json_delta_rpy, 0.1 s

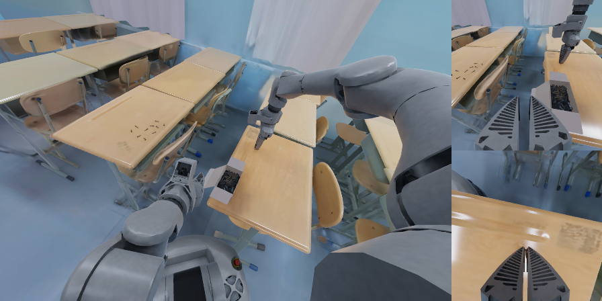R 582 -413 15, 0 0 -100, 90 -43 0, 5. L 384 -56 120, 73 -34 -60, -43 -90 0, 23. Base. Head -18 48. Camera 53 8 613, 63 -29 -72, -26 -95 17

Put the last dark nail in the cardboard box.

{"right": {"position": {"x": 0.0, "y": 1.7, "z": 0.7}, "rotation": {"roll": 0.2, "pitch": 0.0, "yaw": 0.2}, "grip": 0.00}, "left": {"grip": 0.20}}
